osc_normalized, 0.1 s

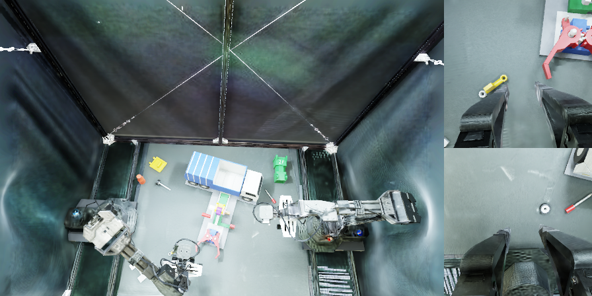R -6 -241 191, 0 17 -98, 100 0 0, 32. L -133 130 83, 63 -1 -78, -7 -100 -4, 31. Camera -218 11 1257, 44 -2 -90, 3 -100 3

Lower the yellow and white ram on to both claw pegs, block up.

[0.000, 0.000, 0.000, 0.000, 0.000, 0.000, 0.00, -0.019, 0.027, -0.012, -0.002, -0.027, 0.108, -0.01]
